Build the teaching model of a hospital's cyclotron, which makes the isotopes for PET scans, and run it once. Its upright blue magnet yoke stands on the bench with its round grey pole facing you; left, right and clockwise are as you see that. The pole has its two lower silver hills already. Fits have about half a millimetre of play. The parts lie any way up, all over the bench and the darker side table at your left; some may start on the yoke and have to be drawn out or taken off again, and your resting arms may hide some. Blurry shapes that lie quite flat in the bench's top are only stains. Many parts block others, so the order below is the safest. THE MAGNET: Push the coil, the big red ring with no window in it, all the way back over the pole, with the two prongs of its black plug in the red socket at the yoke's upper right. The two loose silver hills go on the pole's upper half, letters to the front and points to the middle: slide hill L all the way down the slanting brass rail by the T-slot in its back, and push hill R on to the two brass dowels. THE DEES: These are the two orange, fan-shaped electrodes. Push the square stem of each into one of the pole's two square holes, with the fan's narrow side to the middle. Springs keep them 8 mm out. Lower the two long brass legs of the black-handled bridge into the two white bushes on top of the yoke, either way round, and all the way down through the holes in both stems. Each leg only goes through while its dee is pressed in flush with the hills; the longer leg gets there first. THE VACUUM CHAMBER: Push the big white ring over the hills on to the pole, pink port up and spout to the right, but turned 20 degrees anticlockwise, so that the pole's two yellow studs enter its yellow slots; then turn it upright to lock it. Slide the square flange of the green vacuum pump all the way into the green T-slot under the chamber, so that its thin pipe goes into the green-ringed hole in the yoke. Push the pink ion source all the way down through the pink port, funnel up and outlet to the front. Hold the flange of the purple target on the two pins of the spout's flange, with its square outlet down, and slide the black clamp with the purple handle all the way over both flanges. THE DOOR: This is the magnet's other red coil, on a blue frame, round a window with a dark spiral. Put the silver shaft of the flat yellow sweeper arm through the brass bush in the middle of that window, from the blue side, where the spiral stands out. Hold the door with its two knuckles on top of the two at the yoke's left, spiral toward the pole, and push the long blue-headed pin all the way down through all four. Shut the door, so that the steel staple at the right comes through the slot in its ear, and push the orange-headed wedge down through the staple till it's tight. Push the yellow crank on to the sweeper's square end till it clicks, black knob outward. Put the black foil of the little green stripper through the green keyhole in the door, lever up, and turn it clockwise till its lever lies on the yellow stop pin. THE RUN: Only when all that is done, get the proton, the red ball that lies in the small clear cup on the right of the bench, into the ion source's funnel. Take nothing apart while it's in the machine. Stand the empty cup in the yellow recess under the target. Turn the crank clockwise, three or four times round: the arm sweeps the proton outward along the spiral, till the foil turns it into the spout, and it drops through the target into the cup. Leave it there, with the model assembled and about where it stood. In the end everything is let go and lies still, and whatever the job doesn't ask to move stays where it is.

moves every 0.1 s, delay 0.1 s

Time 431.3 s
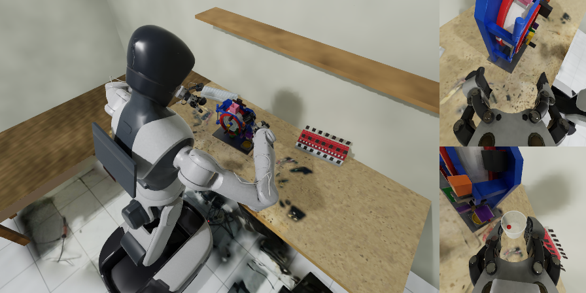C550 R560732484506550586577442528047e544698354 L477732526582553480489482402099e359684500

R477475523498496492500e506492522
R477476522498496492500e506491523
R478475522498496492500
R477476523498496492500
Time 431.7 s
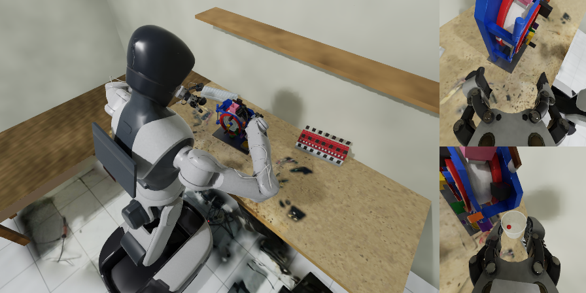C550 R552723492508553584568435534047e546696362 L477732526582553480489482402099e359684500

R477476523498496492500
R476476523499496493500
R477476523499496493500
R479481521498497494500
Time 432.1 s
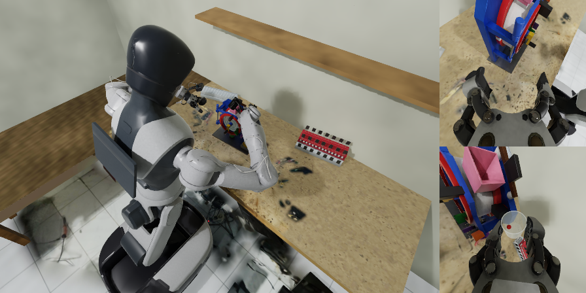C550 R544715500510555583559430539047e546694373 L477732526582553480489482402099e359684500

R483484518499498496500
R486488514499498497500
R491492509499498498500e500491512
R493496508499498498500e500493509
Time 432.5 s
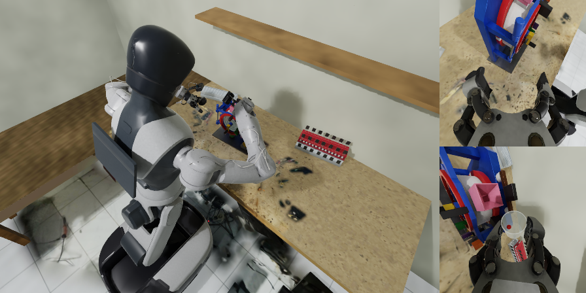C550 R537710506511556582554427543047e545692381 L477732526582553480489482402099e359684500

R495498508
R493499508
R494499507500499499500
R495499506
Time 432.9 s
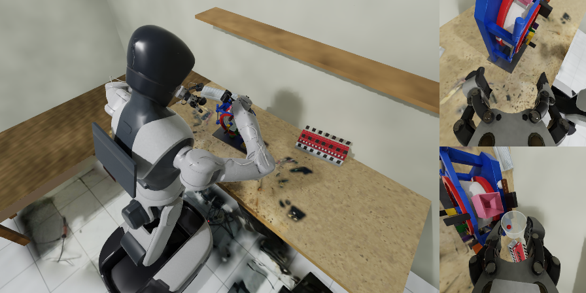C550 R535709509510557582552427544047e544690384 L477732526582553480489482402099e359684500

R496499506499499499500
R495499506
R497498505
R498499503
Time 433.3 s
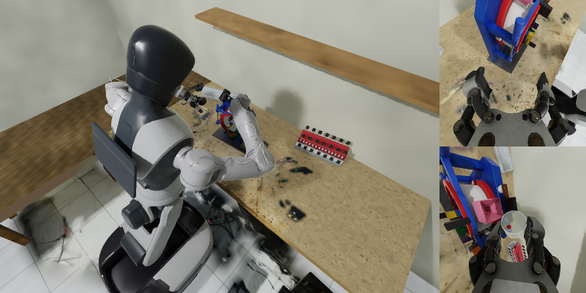C550 R533709511510557581551427545047e544690387 L477732526582553480489482402099e359684500

hold
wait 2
R500500500499500493500
R500500500498500486500
R496498501498498484500
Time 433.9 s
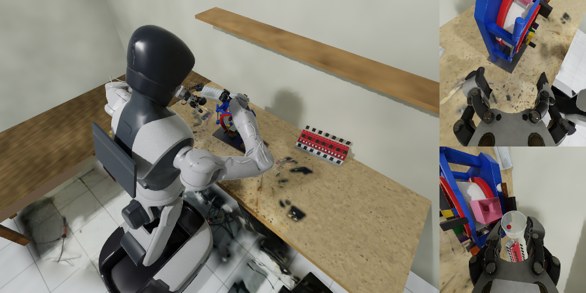C550 R534709511515557581546424546047e543689388 L477732526582553480489482402099e359684500

R495497501498498484500
R496498501498499484500
R495499501498499484500
R495498501498499484500
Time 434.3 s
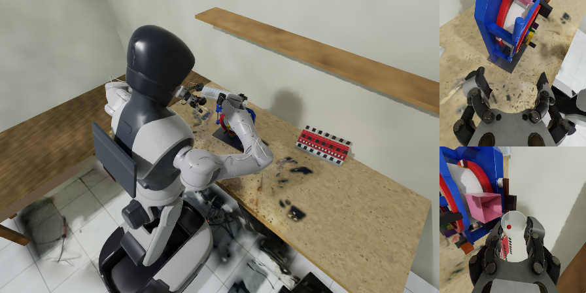C550 R534709511528555579526417549047e543687391 L477732526582553480489482402099e359684500

R494498501499499484500
R494498501499499484500
R493499501498499484500
R494497501498499484500
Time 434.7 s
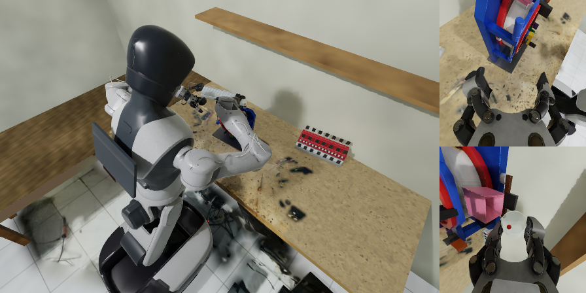C550 R533709511540548578506414551047e542686394 L477732526582553480489482402099e359684500

R493497501498499485500
R493497501498500484500
R493497502498499484500e496491511
R495499502498499491500e498492507
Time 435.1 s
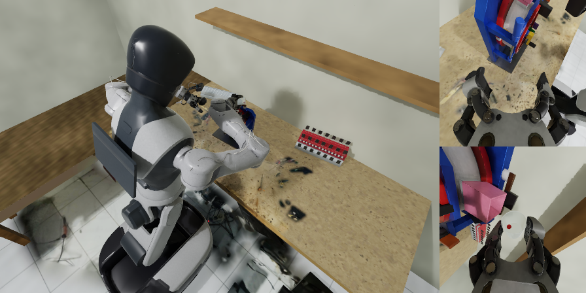C550 R532708511550540577486416553047e540684397 L477732526582553480489482402099e359684500

hold
hold
hold
hold
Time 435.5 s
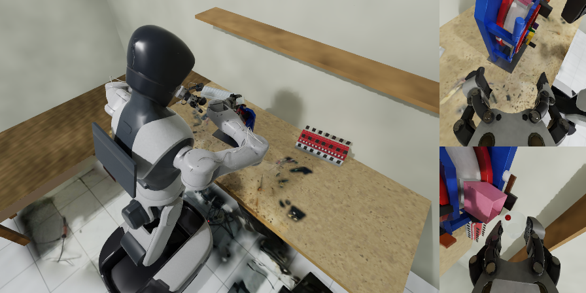C550 R531708512552538576481418554047e540683399 L477732526582553480489482402099e359684500

hold
hold
hold
hold
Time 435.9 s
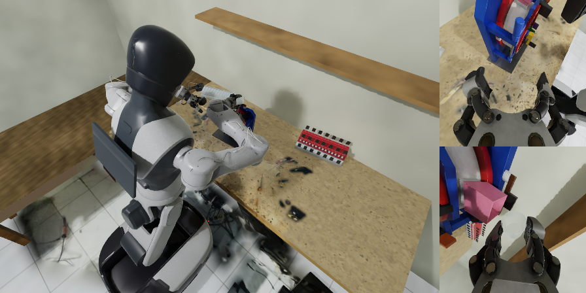C550 R531708512552538576481418554047e540683399 L477732526582553480489482402099e359684500

hold
hold
hold
hold
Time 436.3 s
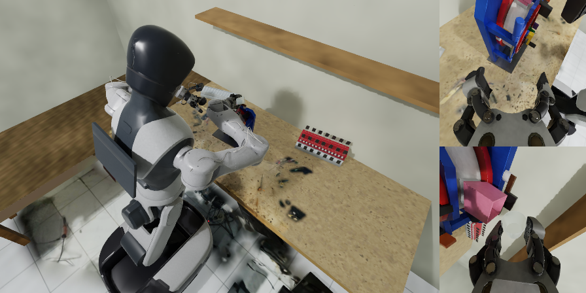C550 R531708512552538576481418554047e540683399 L477732526582553480489482402099e359684500

hold
R501499499501500508500
R503498499502500517500
R506495499504501520500
R506495499504501520500
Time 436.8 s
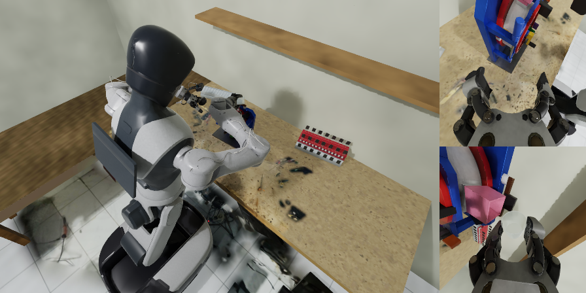C550 R531708512545545577494415553047e541683397 L477732526582553480489482402099e359684500

R507496498503501519500
R509494497503501518500
R518496489503504516500
R527497481503508513500
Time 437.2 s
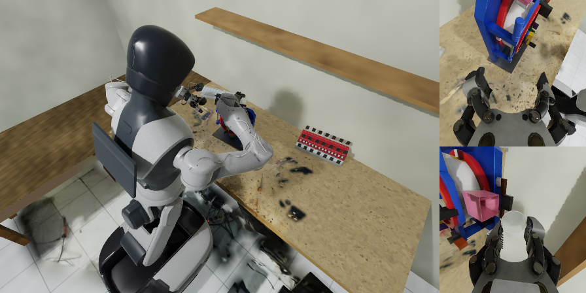C550 R533706511533553578518415550047e543684392 L477732526582553480489482402099e359684500

R526503475504508511500
R522508472506506511500
R519515469506505512500e510506460
R518517468506505511500e508505458
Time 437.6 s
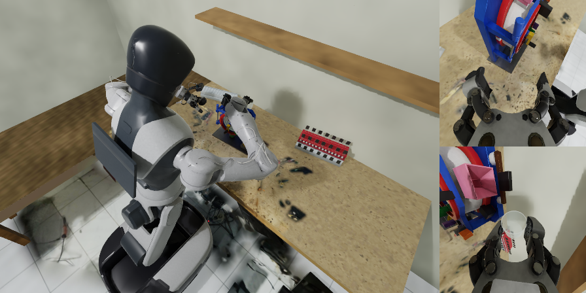C550 R542707502531553579537417541047e547687380 L477732526582553480489482402099e359684500

R515519468506505511500
R512522469507505512500
R511524470507504513500
R509526470507504514500
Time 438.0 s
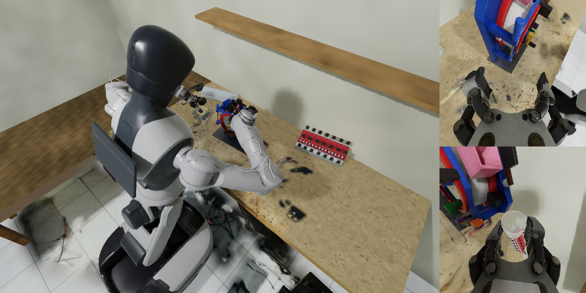C550 R546714491527549583554421530047e549690364 L477732526582553480489482402099e359684500

R508527471508505514500
R505530473508504514500
R502533475507503514500
R501534477507503514500
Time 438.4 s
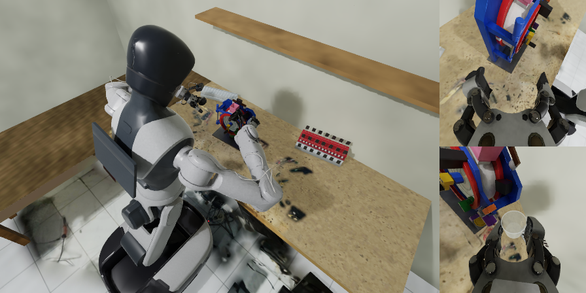C550 R548724481521543588571431517047e546693349 L477732526582553480489482402099e359684500

R500535480507503514500
R501537482507504515500
R500538485506504514500
R499538487505503514500e495505493
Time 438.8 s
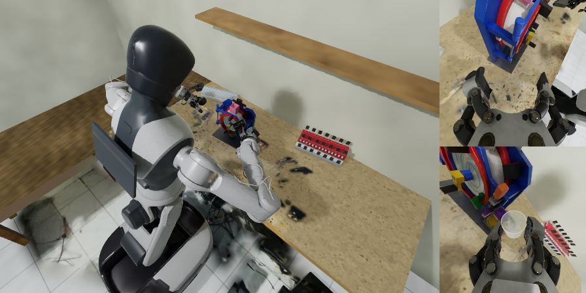C550 R547736475516536592584447507047e543695341 L477732526582553480489482402099e359684500

R498538490505503514500e495506497
R498539491505503513500
R496540495504503514500
R496540497504503514500
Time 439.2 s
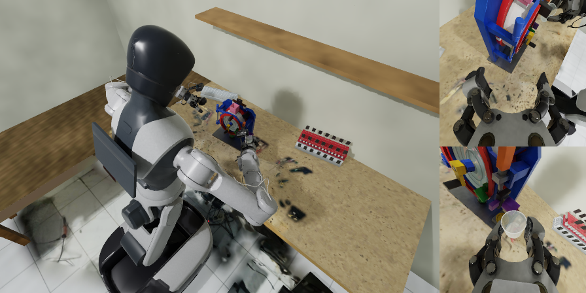C550 R546750472513531594593465499047e541699340 L477732526582553480489482402099e359684500

R497524498502501508500
R498521500501501507500
R499519504502502509500
R499522503501503509500
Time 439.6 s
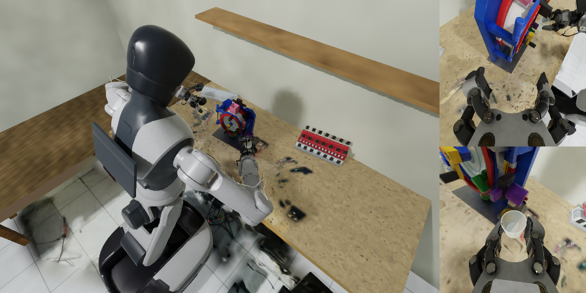C550 R545760472510529595598478496047e538704342 L477732526582553480489482402099e359684500

R499513502501502505500
R499510504501501505500
R500508507501502506500
R501507507501502506500
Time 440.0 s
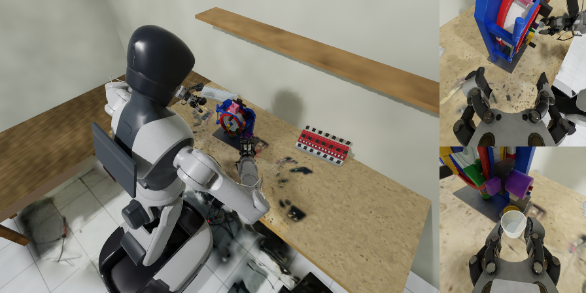C550 R545766473510529595599488493047e536708345 L477732526582553480489482402099e359684500

R500505506501501505500
R501505505500502504500
R501504505500502504500
R500504505500501504500
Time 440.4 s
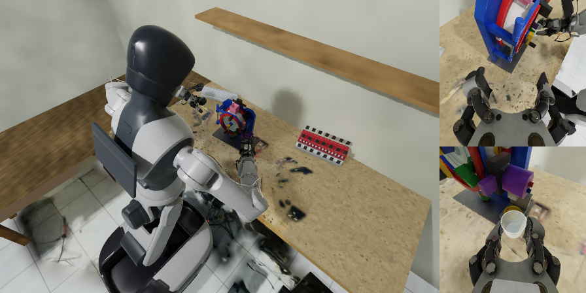C550 R545768476510530595599495491047e535710348 L477732526582553480489482402099e359684500

R501504504500501503500
R501502503
hold
hold
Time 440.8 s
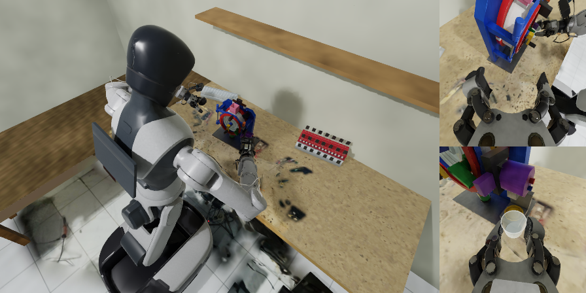C550 R545769477510530595599498490047e534711349 L477732526582553480489482402099e359684500

R501498500
R501498500
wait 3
R501500509
R501501518
R500501523
R499501522
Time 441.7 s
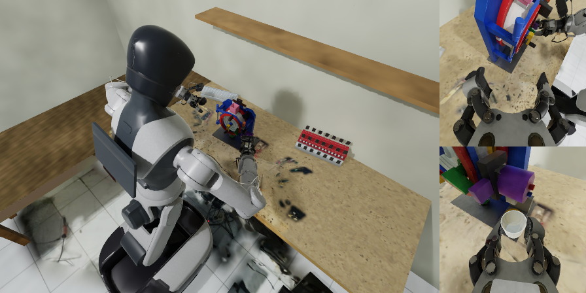C550 R546769481511530595599498489047e534712353 L477732526582553480489482402099e359684500

R498501514
R499502511
R500503511
R500502512
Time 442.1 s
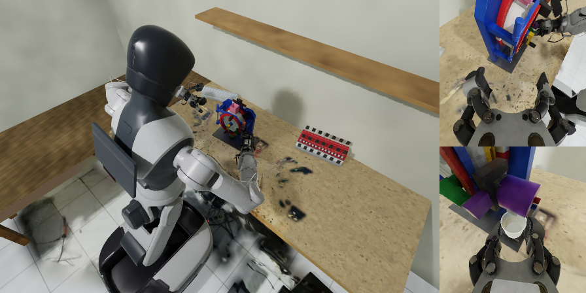C550 R546769487511530595599498489047e533714358 L477732526582553480489482402099e359684500

R500502509
R501504506
R502505505
R502505505
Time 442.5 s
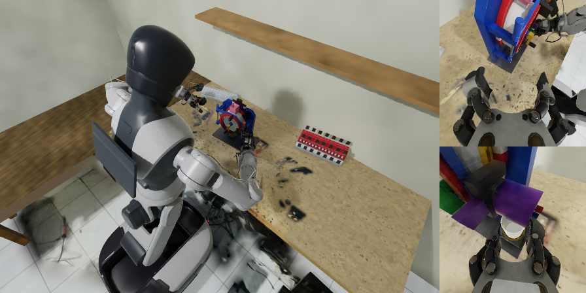C550 R547770490511530595599499489047e532714362 L477732526582553480489482402099e359684500

R500506503
R499507501
R498505500
R499503500
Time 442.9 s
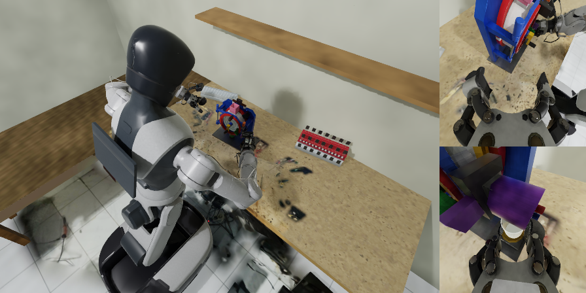C550 R547772491511530595599498489047e532715363 L477732526582553480489482402099e359684500

R499502500
R498502500
R498502500
R498502500
R499502500
hold
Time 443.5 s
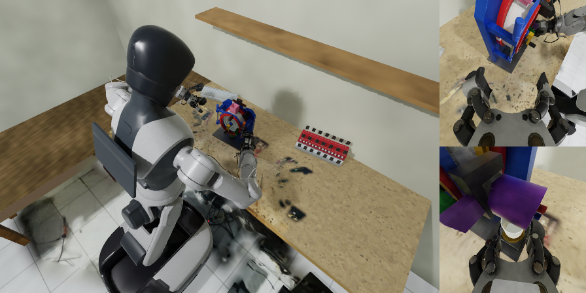C550 R547772492510530595599498490047e532715364 L477732526582553480489482402099e359684500

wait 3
R500501499500500500514
R500501499500500500514
R500500500500500500510
hold
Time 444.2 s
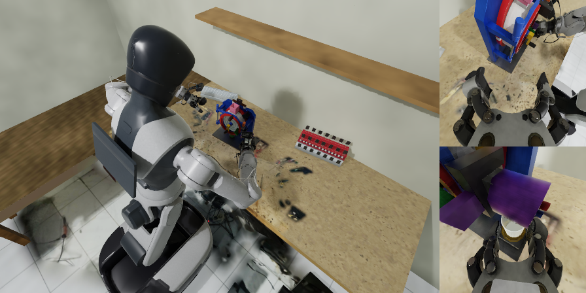C550 R547773491510530595599498490059e531715363 L477732526582553480489482402099e359684500

hold
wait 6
R498496488 L493494493494495499495
R497492476 L486487486489489497495
R498493468 L486493480489486496486
